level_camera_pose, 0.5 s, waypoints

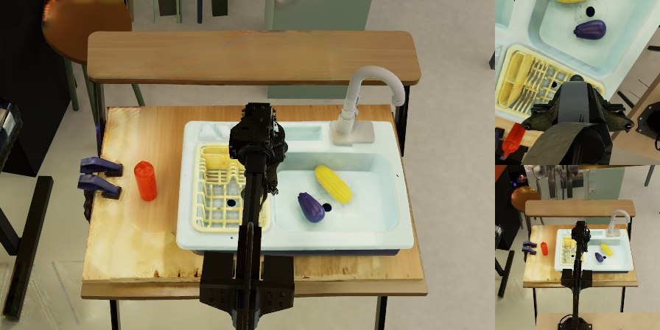R 41 828 530, 7 100 -6, 46 -9 -88, 20. Camera 939, 2 83 56, 100 -2 0
R510707382507600494546491412020

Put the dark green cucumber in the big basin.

R551711382490599494540498409000
